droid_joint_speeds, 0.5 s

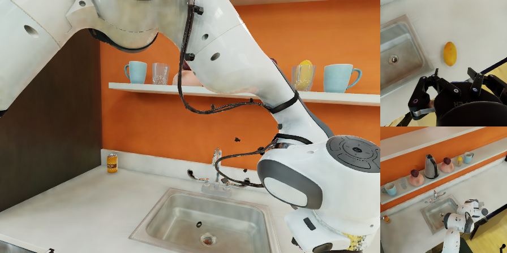R joints -37 36 -24 -113 75 154 82, 347 -576 212, 42 -22 -88, -44 -90 1, 87. Camera -90 -349 576, 95 25 -16, 27 -96 5

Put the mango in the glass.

[-0.02, -0.01, 0.03, 0.00, -0.02, 0.01, 0.02, 0.00]
